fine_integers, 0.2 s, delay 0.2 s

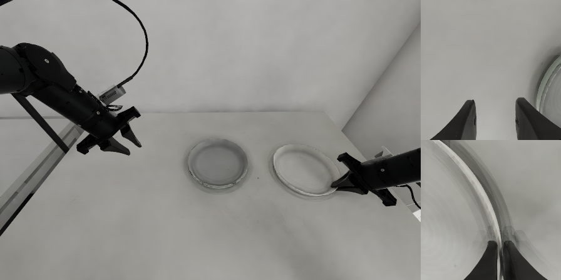R 324 -324 24, 28 29 -92, -65 -64 -40, 2. L 375 220 126, 17 -31 -94, 49 -80 35, 25. Camera 87 21 430, 71 0 -70, 0 -100 0
32393,-32444,2377,-25340,10609,-2034,227,37467,22021,12564,26823,7592,1181,2513

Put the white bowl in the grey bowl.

32958,-30121,5552,-25490,10170,-1885,0,37468,22021,12564,26823,7592,1181,2530
